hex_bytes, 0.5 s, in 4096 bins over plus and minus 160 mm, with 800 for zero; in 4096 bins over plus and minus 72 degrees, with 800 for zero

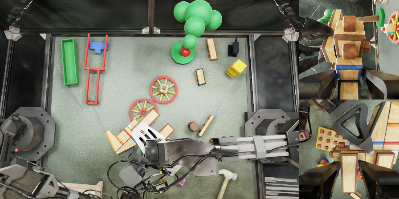R 13 649 -38, -7 100 3, -70 -7 71, 31. L -34 676 -34, 25 0 97, -9 100 2, 31. Camera 861, 0 99 15, 100 0 0

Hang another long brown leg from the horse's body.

80C80A794800800800FFF8007F87F77FC7FE7F0FFF
